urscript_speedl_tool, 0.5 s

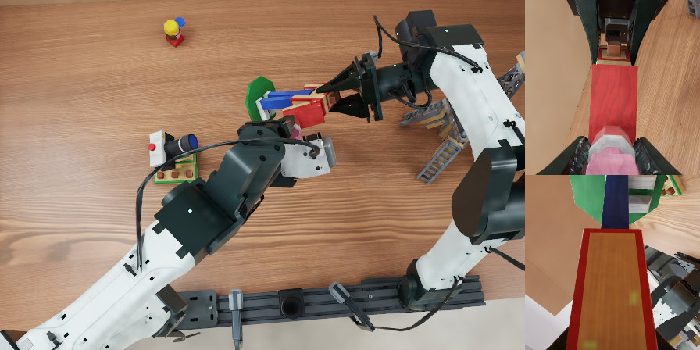R 103 642 346, -96 26 -12, 28 74 -61, 31. L 39 602 270, 46 48 75, 30 71 -64, 20. Camera 883, -1 95 31, 100 1 0

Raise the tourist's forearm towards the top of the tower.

speedl(in_tool([0.001, 0.000, 0.001, 0.00, 0.00, 0.00]), a=5) # right
rq_move(214) # right
speedl(in_tool([0.028, 0.001, -0.006, 0.00, -0.40, 0.00]), a=5) # left
rq_move(238) # left
